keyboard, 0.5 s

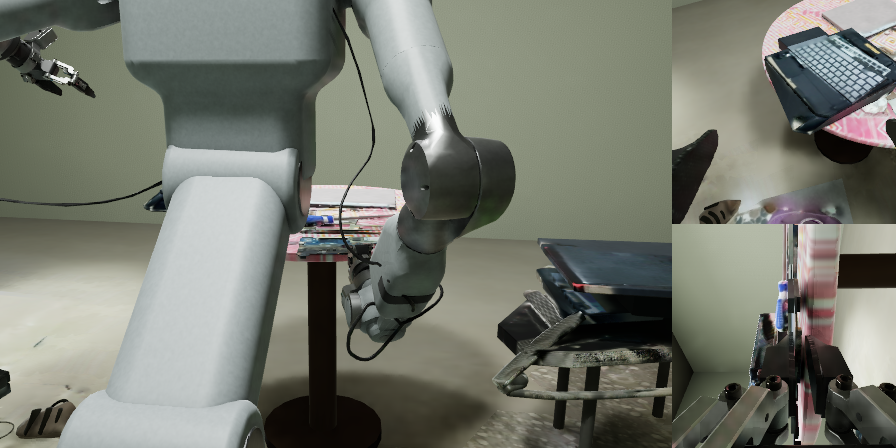R 29 380 1239, -19 0 98, 0 100 0, 11. L -538 72 1350, 42 57 71, 86 2 -52, 100. Camera 386, 0 25 97, 100 0 0

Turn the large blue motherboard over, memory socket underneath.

R> a1 r29 w1 x11
